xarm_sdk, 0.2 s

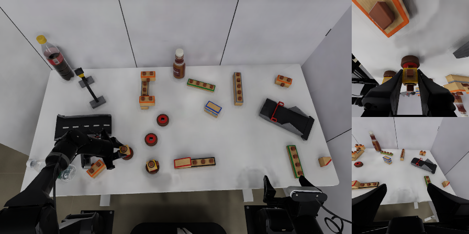R 103 -313 182, 87 -5 -50, -4 -100 3, 100. L 245 215 50, 13 -48 -87, 97 26 0, 31. Camera 2 13 852, 43 -1 -90, -2 -100 0
right.set_servo_cartesian([103.5, -313.0, 182.2, 176.7, -60.0, 0.9])
right.set_gripper_position(850)
left.set_servo_cartesian([245.0, 214.5, 49.8, 179.8, 29.5, 104.9])
left.set_gripper_position(264)

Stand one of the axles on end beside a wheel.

right.set_servo_cartesian([103.5, -313.1, 182.3, 176.6, -60.0, 0.9])
left.set_servo_cartesian([242.3, 218.6, 48.6, 180.2, 29.0, 105.1])
left.set_gripper_position(167)
